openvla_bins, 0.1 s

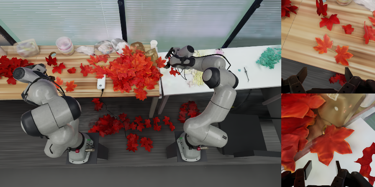R 248 -274 1537, -38 18 91, 51 -77 37, 58. L -704 -90 1207, -12 5 99, 96 -24 13, 87. Camera 1323, 2 -41 -91

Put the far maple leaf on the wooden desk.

126 129 132 128 128 127 169 128 128 128 128 128 128 255
